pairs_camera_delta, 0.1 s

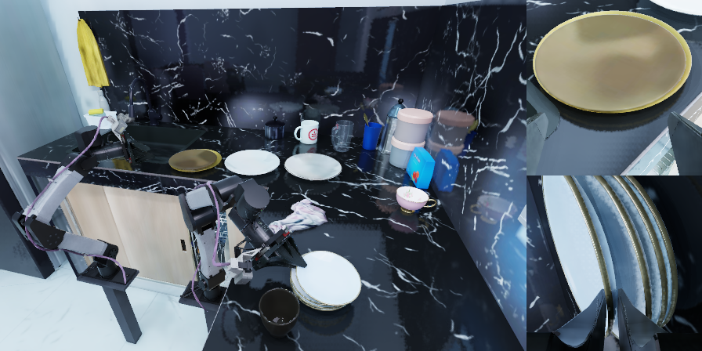R 85 208 632, 65 73 -21, -47 60 65, 7. L -454 -96 1083, 85 -28 45, 53 43 -73, 82. Camera 549, 0 -87 -49

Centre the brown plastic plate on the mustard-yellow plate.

R: position x=-3 y=+1 z=+9 rotation rx=-0.2 ry=+0.2 rz=-0.2 grip=-7 | L: position x=+2 y=+4 z=+4 rotation rx=-0.7 ry=+0.1 rz=-0.2 grip=+1
